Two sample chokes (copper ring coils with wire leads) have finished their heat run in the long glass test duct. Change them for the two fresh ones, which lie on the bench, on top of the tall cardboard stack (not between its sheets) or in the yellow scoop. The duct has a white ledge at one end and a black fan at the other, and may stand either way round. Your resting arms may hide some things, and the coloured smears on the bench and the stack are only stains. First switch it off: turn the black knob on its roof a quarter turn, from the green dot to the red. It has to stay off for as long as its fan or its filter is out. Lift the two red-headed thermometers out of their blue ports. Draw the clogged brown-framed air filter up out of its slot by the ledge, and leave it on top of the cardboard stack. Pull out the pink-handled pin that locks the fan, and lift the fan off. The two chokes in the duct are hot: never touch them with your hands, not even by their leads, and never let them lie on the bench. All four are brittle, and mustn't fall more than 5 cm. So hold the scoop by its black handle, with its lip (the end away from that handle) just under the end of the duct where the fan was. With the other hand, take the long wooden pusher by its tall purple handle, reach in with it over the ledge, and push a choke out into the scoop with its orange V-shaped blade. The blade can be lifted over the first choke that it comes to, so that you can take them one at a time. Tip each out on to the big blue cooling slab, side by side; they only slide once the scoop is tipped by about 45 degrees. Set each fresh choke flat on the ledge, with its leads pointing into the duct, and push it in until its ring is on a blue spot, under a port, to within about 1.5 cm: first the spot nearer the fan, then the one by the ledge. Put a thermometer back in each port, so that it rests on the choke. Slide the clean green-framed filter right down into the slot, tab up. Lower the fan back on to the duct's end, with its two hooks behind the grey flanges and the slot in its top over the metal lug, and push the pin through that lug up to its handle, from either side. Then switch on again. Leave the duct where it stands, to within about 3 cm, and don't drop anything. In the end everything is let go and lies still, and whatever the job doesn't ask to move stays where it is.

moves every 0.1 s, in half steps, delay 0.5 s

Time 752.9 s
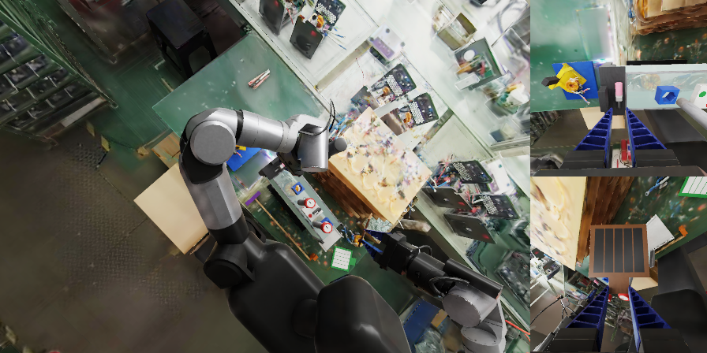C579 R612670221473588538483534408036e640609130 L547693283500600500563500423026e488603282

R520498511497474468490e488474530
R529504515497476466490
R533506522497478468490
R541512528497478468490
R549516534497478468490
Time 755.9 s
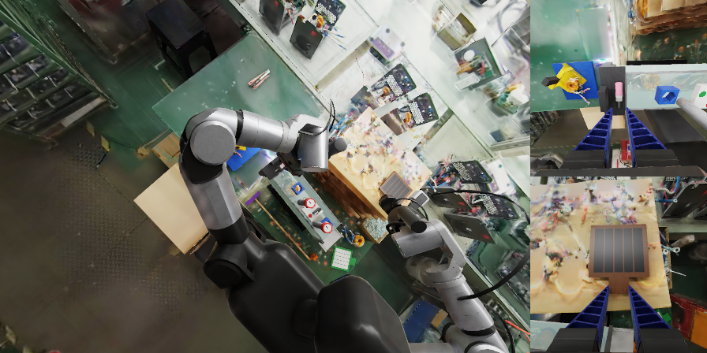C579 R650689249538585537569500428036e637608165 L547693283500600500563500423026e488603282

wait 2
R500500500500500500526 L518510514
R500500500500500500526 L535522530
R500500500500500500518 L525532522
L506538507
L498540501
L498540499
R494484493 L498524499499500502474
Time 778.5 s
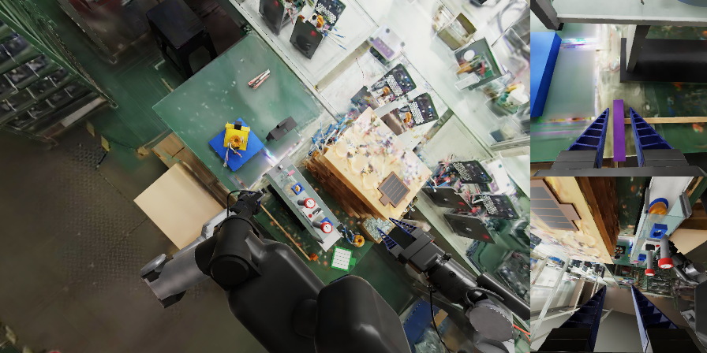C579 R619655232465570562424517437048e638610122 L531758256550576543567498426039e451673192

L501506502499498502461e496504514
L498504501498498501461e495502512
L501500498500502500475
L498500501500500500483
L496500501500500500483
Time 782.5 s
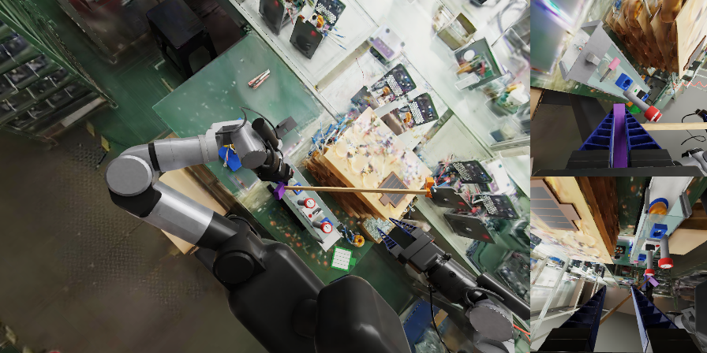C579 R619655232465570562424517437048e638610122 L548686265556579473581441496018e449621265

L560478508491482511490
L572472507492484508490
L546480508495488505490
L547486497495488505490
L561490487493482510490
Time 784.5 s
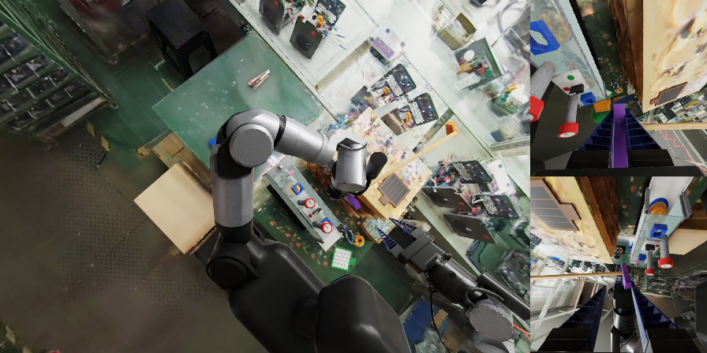C579 R619655232465570562424517437048e638610122 L600677255540589480581475553018e507600282

L519500495501494502490
L513500494499494502490
L511500495
L512500497
L511500495501496502490
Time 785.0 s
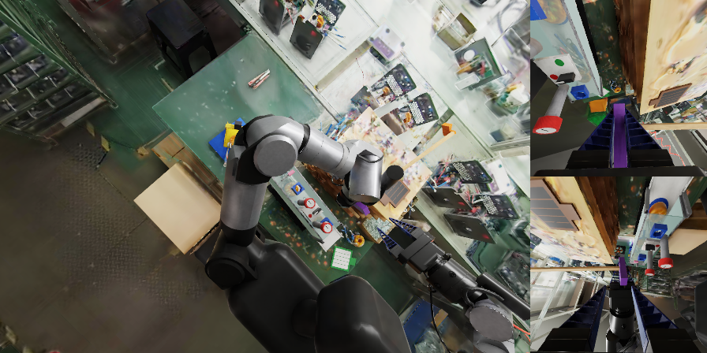C579 R619655232465570562424517437048e638610122 L607678250537591482578480559018e517598278

L509500495
L509498495501498502490
L506498498
hold
hold
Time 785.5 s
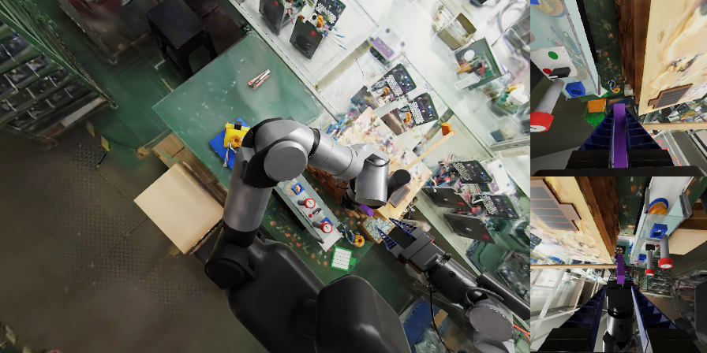C579 R619655232465570562424517437048e638610122 L610679248536592482577482562018e521597276

hold
R488520518500500500493
R479536531500502500493
R475542528
R482532524
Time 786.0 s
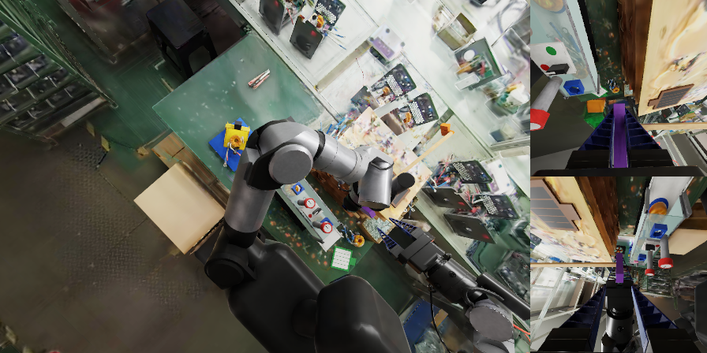C579 R619655232465570562424517437048e638610122 L611679248535592483576483563018e523596275

R487526520
R490520517
R494512508
R495510505
R496512507
R494512508
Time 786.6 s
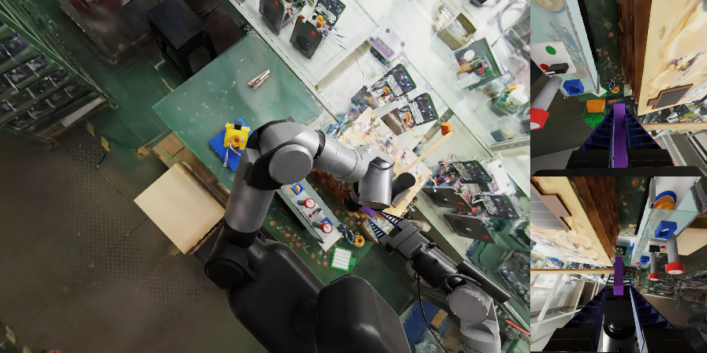C579 R615662239465570562424518438042e640610127 L612678248535592483576483563018e523596275

R496512507
R496510509
R496512507
R498508507
R499506502498500501460
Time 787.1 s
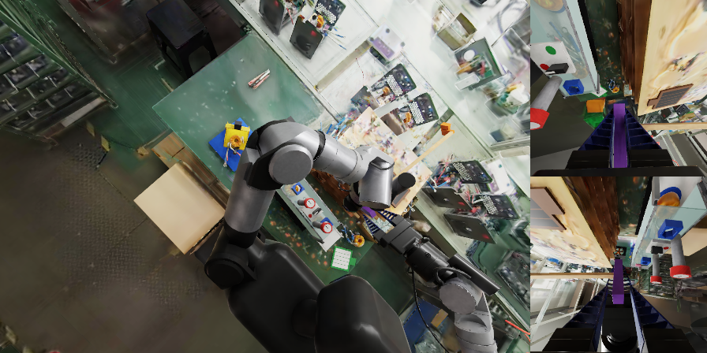C579 R613665242465570562424517438042e641611130 L612678248535592483576483563018e523596275

R500502500498500501460
R502500499500502500474
R502500499500500500484
R501500498500500500483
R501500498500500500483
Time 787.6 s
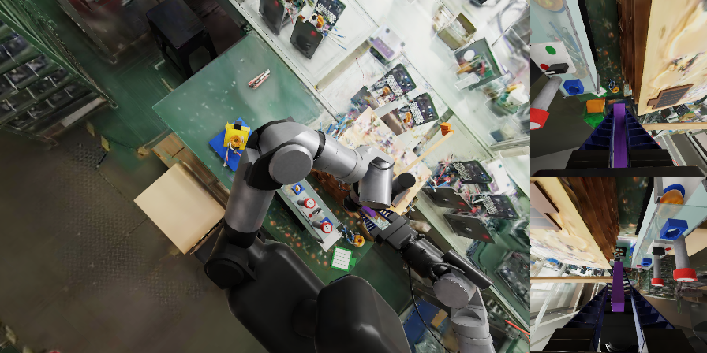C579 R612667244465570562424517438035e641611132 L612678248535592483576483563018e523596275

hold
hold
hold
hold
L501500502499500498527
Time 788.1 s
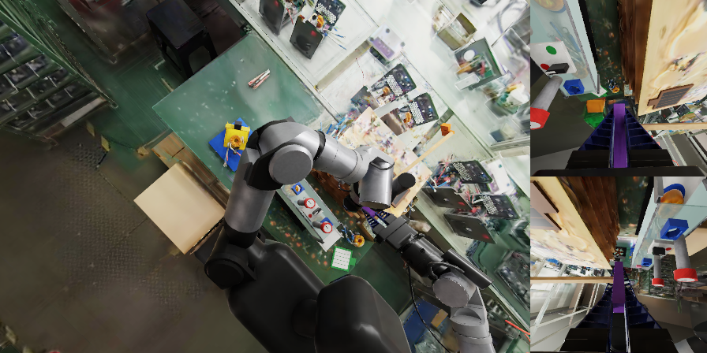C579 R612667244465570562424517438018e641611132 L611678247535592483576483563018e523596275

L501502502500500500527
L498502501498500501522
L495504497
L495502497
L497502497
L497502497
L497502497
L497502497
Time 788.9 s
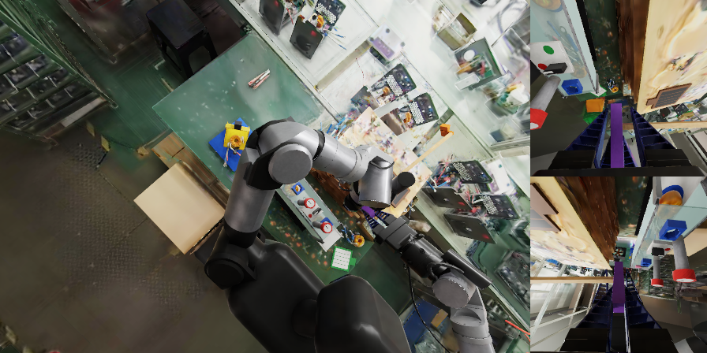C579 R612668243465570562424517438018e641611132 L612678248536592483576482563043e523596275

L486474502
L477448506
L485452506
L470474519509502502500
L449482533516504504500
L441484535518504505500
R514506475498492494490 L441502535521504507500
R527512449499482490490 L440518538522504506500
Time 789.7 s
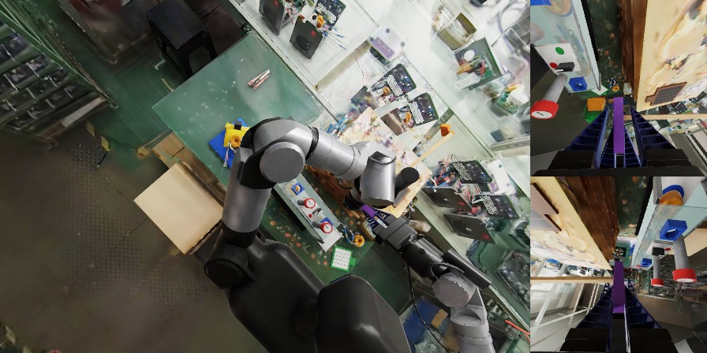C579 R612668243465570562424517438018e641611132 L609672249536592482576483563044e519595275

R535516438497480490490 L438524538523504508500
R523512456498488492490 L455518525516504506500
R523510456498488492490 L455516525514504504500
R526514443499480490490 L445520534518504505500
R535516438499480490490 L438524538521506507500
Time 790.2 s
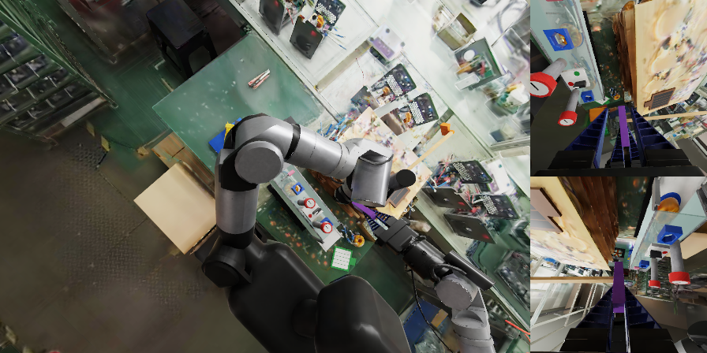C579 R614668240464571560427519434018e641612130 L597669258533594495578476558044e509592275

R525512456498488492490 L453518526514504506500
R523512456498488492490 L453518524512504505500
R528514442497480490490 L445520532513508503500
R534516436497480490490 L437526534514508504500
R523512456498486494490 L454520521509506504500
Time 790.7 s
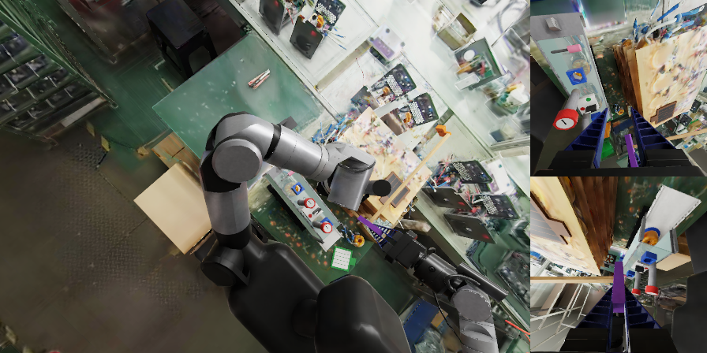C579 R621672226462575554441525423018e640613123 L584674267529595510581470550044e500592275

R523512456498488494490 L453520519507508502500
R528516442497482490490 L444522528509510502500
R534518435497480488490 L436526530507510504500
R523514454498486492490 L453520519505508503500
R524514454498488494490 L453520519502508501500
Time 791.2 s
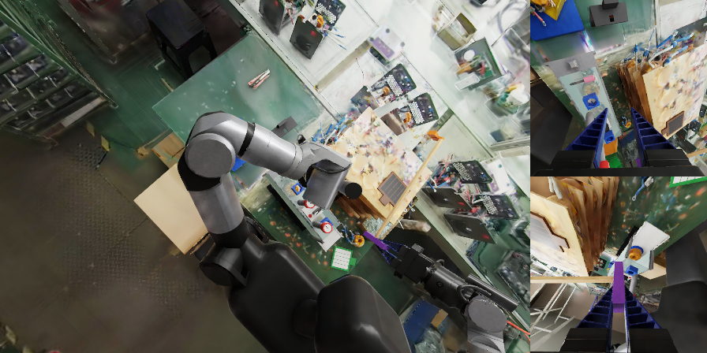C579 R628675213461579547456528415018e638614118 L572678275527594520585467541044e489596277

R528516442497482490490 L442524524502510501500
R536518434497482488490 L435528527502510501500
R523512454498486494490 L454522515502508499500
R522514452496486495490 L455522517500508500500
R527516441495482491490 L444524524502512501500
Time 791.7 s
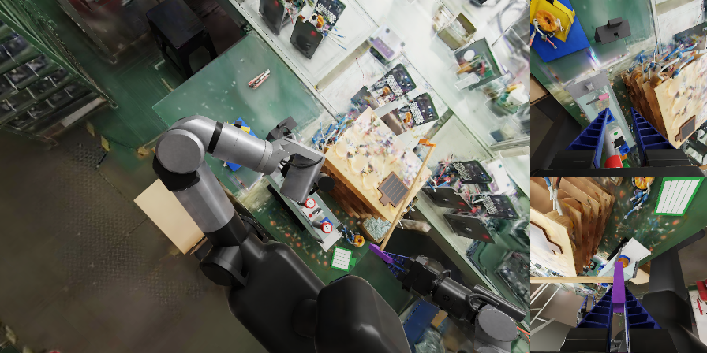C579 R635678200461583540471531409018e637614115 L559683281528593524588465532044e475605278

R534518435497482488490 L437528528501510502500
R523514454498486492490 L455522517501508502500
R522514452496486495490 L458524520502508501500e466556474
R527516441496482493490 L449530527505512503500e464560467
R533518433496482493490 L444536530503510503500
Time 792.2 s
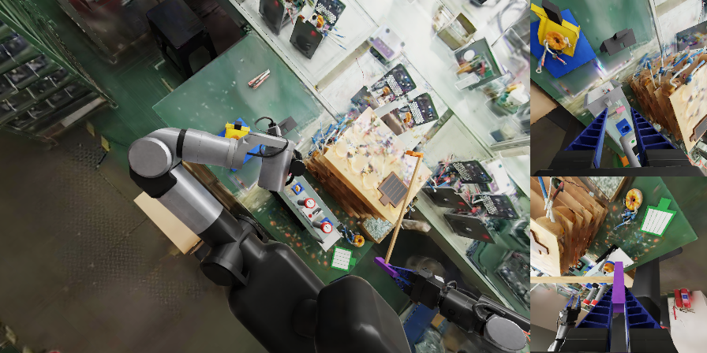C579 R642681186463587533489531406018e635614112 L546688288531592524591464522044e459620275

R523514454496486495490 L460526521503506503500
R523514454495486495490 L462530521504508507508
R528516442495480495490 L456540529507512509508
R532520435495480495490 L451546532507510509505
R521516455495488497490 L464534520504508507500
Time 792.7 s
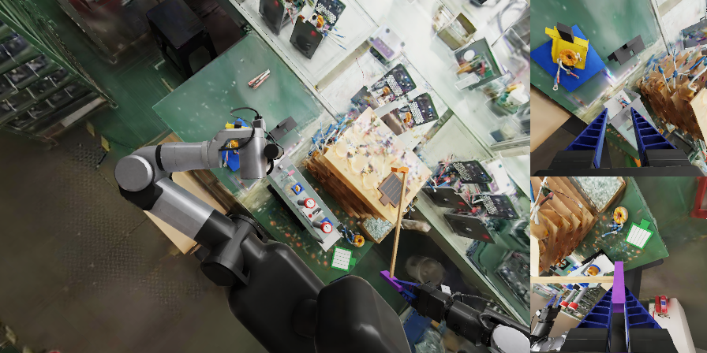C579 R650684172466590526507530405018e634615110 L533694295532592524593465510044e448635267

R521516457493488498490 L470538521507508509508
R528518444493480496490 L467548530511510511508
R532520437493478496490 L461556530510512514505
R521514457494486500490 L470540519505508511500
R521516457494486500490 L470540521507508510509
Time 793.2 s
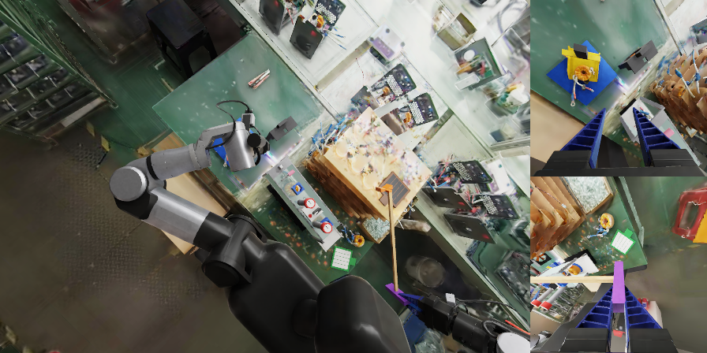C579 R658688159468593518523527406018e634615110 L522703302528592527596471500051e443641260

R528520444491480498490 L469548529512512513509
R534520435489480497490 L462558529511512516505
R523514456494486500490 L474542518507510510500
R521514457494486500490 L472542520507508510509
R527518447491482498490e509498518 L468548528510510514509
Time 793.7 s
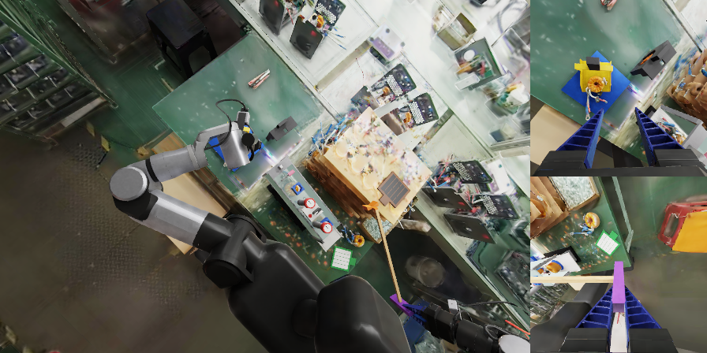C579 R665692147469595509539521410018e636617112 L515713310522592533597480489061e442641259

R528518444491482498490e507498519 L468550526510512514505e503518503
R524514454493486498490 L475542522509510510500e502520499
R512522470491492496490 L490522509
R503530481489496497490 L498506501
R497528488491496498490
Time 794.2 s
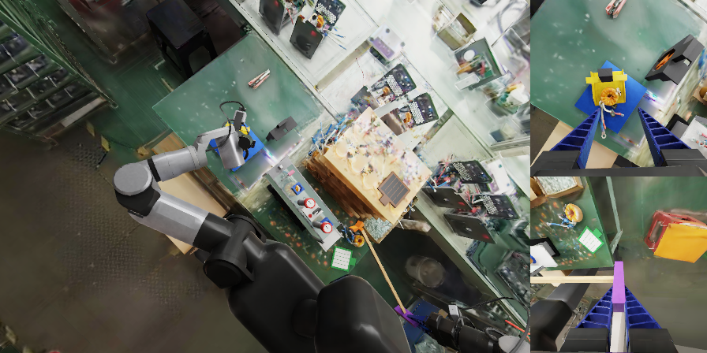C579 R673696134471596499554515417018e638618114 L507725317516590541597493478073e442642259

R497524488491496498490
R495518491494496500490
R495516491494498500490
R496514493
R496512493496498501490
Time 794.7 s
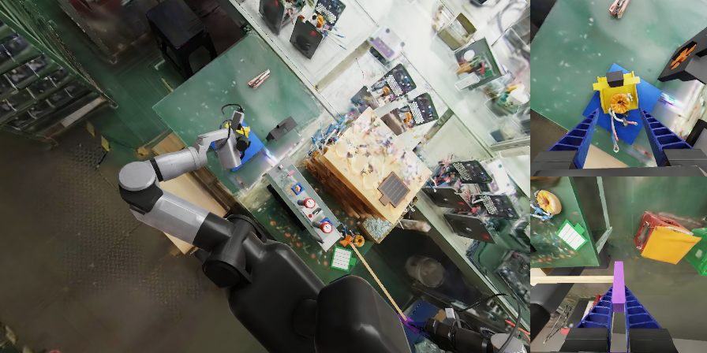C579 R678701125476596490561507421018e639619116 L503731321513589544596500472075e443644259

R496510493496498499490
R496512495
R496510495496498501490
R496506495
R497504497
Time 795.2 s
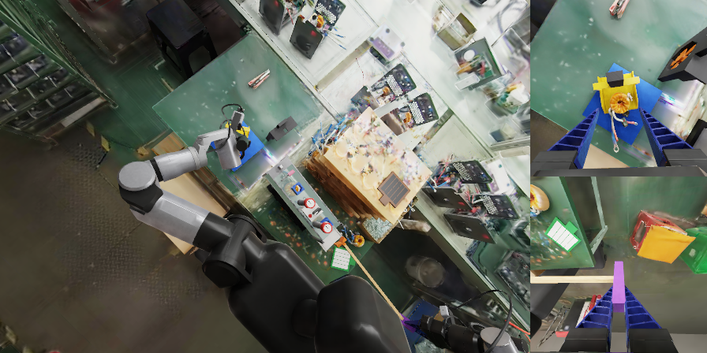C579 R678705124478596485563503422018e639619116 L503731321513589544596500472075e443644259

R497502497
R498502499
R498502499
R496502499
R496502499
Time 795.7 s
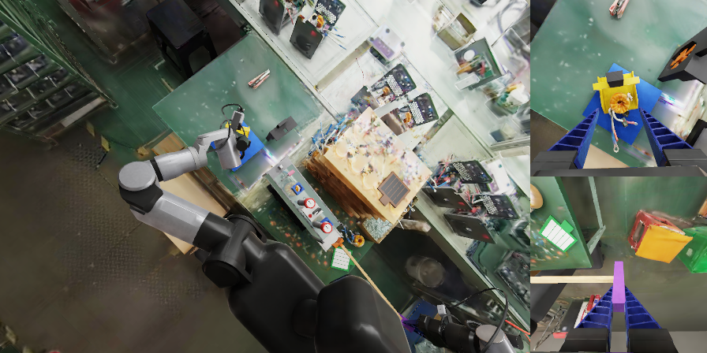C579 R678706123479596483564501423018e639619116 L503731321513589544596500472075e443644259

R497502497
R497502497
R498502499
R498502499
R497502497
R497502497
R497502497
R497502497
R497502497
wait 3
L502530499
L504558501
L502554499
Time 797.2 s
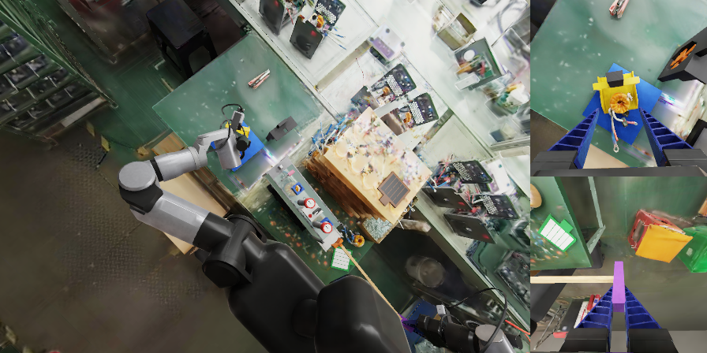C579 R678707123478596483564500423018e639619116 L503731321513589544596500472075e443644259

L500544500
L501540502
L498528501
L501522502
L499524504
L499524502
L499514502
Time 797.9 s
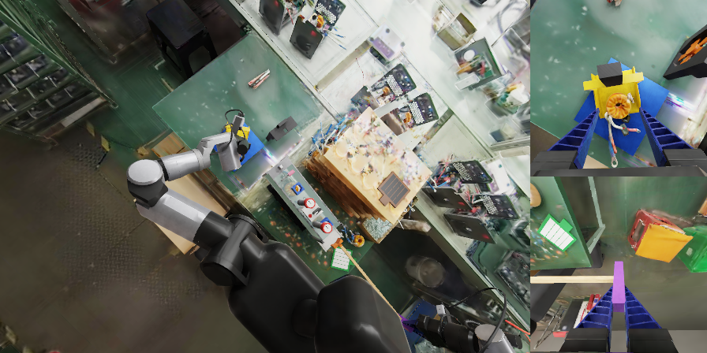C579 R678707123478596483564500423018e639619116 L503742321513589544596500472075e445650261

L501510502
L501512502
L498512501
L498510501
L499510502
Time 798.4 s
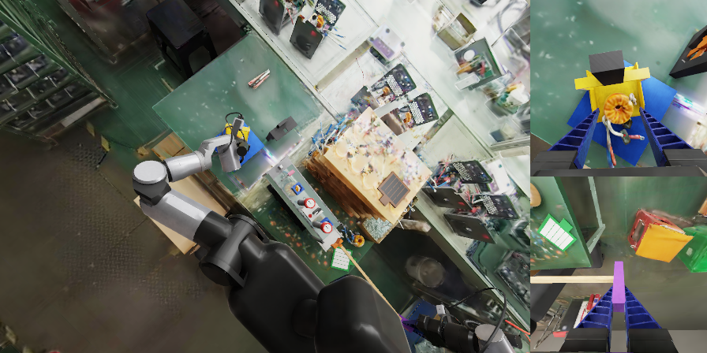C579 R678707123478596483564500423018e639619116 L503748321513589544596500472075e446655260

L501510502
L499510502
L499506502500500500465
L499502502500500500465
L501500502500498500478
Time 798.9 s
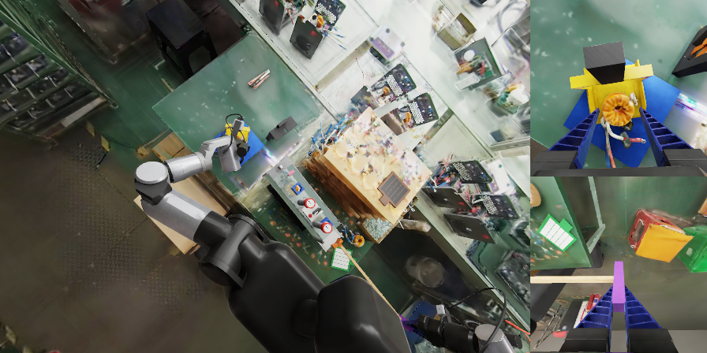C579 R678707123478596483564500423018e639619116 L503751320513589544596500472075e446657260

L501500502500498500484
L501500502500500500484
L501500502500500500484
Le498508494
Le498508494
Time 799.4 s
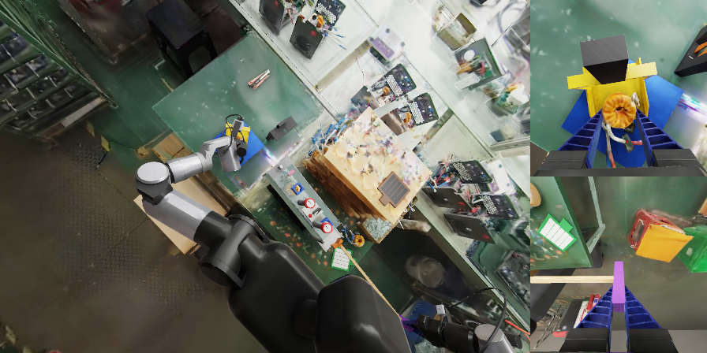C579 R678707123478596482564500423018e639619116 L503752321513589544596500472057e446658260

hold
hold
hold
L500474492
L497448482
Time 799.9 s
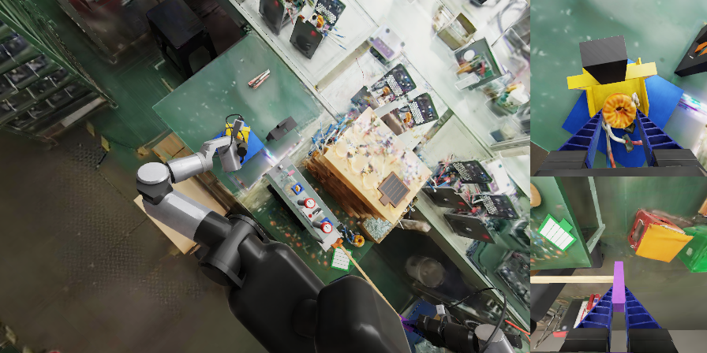C579 R678707123478596482564500423018e639619116 L503752321512589544596501472057e446658260

L500458492
L502484499
L501496502
L501496504
L499496504
L499496504
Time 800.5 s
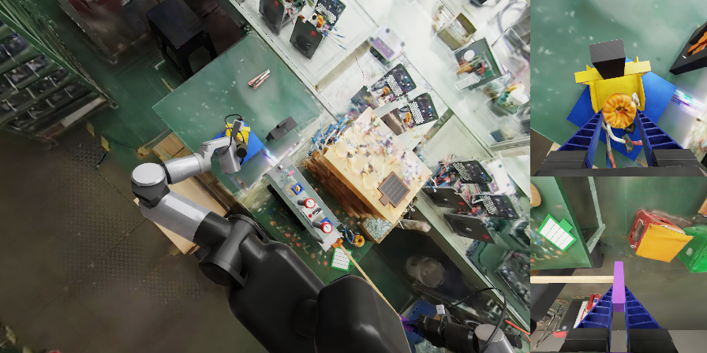C579 R678707123478596482564500423018e639619116 L503747318512589543596500472057e445655259

L501496504
L502494506
L502494506
L502494506
L501496504
L501496504
L501496504
L501498504
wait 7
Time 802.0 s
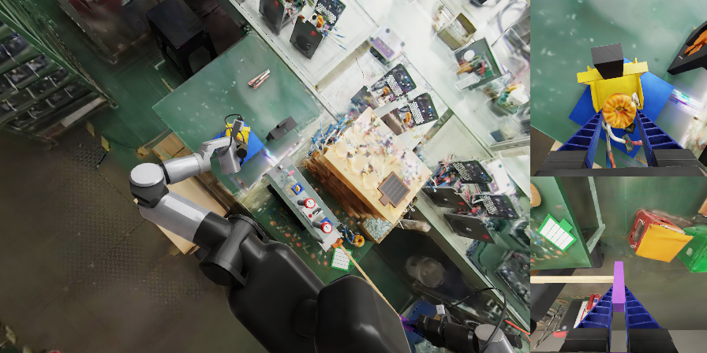C579 R678707123478596482564500423018e639619116 L503746318513589544596500472057e444653259

L499460498
L501420498500502500490
L514400490506520498490
L521400478506534500490
L524406468506538500490
L528408474509538502490e478474458
L527412470508538500490e480484460
L530410473508538500490
L534416474506538500490
L543420476507540502490
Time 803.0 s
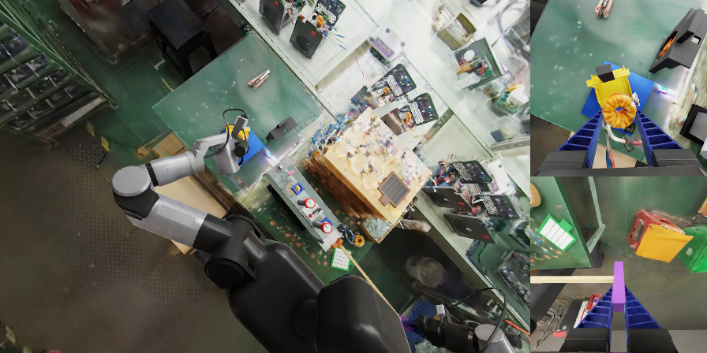C579 R678707123478596482564500423018e639619116 L506726315519588543591501458057e440641255

L553428475505538503490
L564432476505538503490
L569446481503536503490
L567460486501530504490
L561468489501526504490
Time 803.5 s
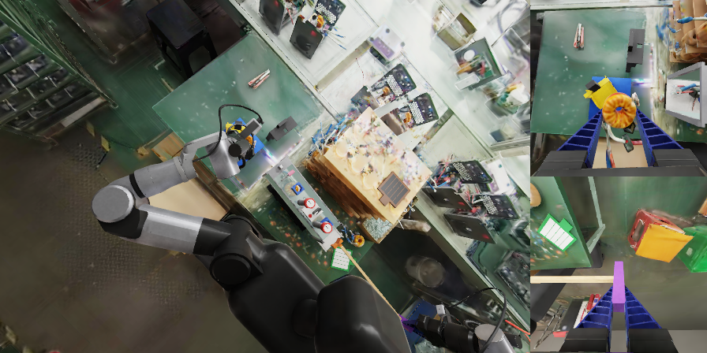C579 R678707123478596482564500423018e639619116 L514704307533586538570505429057e437635249

L563472489501524504490
L568476489500524506490
L570476489500524506490
L548482495499516502490
L550482492499516502490
